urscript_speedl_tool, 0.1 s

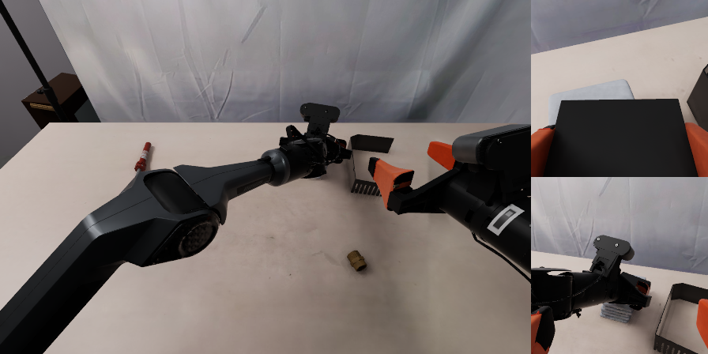R 201 248 284, -30 21 93, 95 0 31, 99. L 131 421 543, 27 50 82, 95 0 -31, 82. Camera 493, 0 71 71, 100 0 0

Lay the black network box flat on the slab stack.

speedl(in_tool([0.000, 0.000, 0.000, 0.00, 0.00, 0.00]), a=5) # right
rq_move(0) # right
speedl(in_tool([0.000, 0.000, 0.000, 0.00, 0.00, 0.00]), a=5) # left
rq_move(137) # left
